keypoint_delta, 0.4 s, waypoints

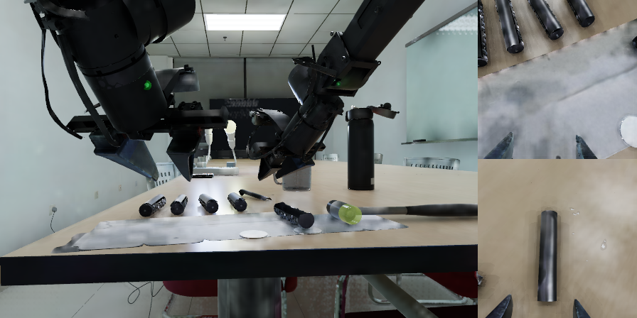R 67 42 612, -41 66 63, 84 0 55, 38. L -83 23 364, 17 71 68, 97 0 -24, 39. Camera 97, 0 2 100, 100 1 0

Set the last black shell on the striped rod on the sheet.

R489506517503500502495501496 L500499500506500500497501501
